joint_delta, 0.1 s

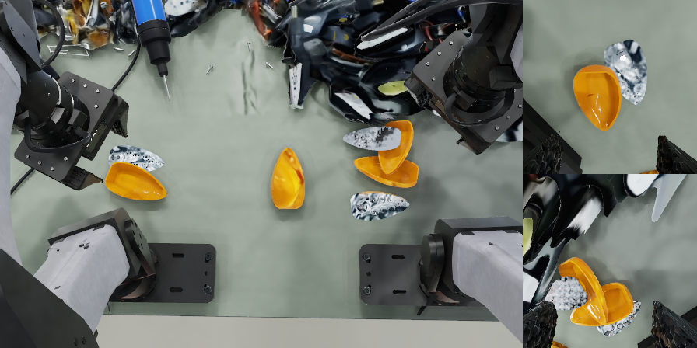R joints 3 68 48 -70 -1 49, 167 -174 100, -2 2 -100, -73 -68 0, 57. L joints 19 65 43 -74 8 -45, 129 206 89, -8 -16 -98, 90 -44 0, 57. Camera -36 2 704, 22 4 -97, 1 -100 -4

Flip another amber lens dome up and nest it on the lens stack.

R500500500500500500501 L670533498494547625501
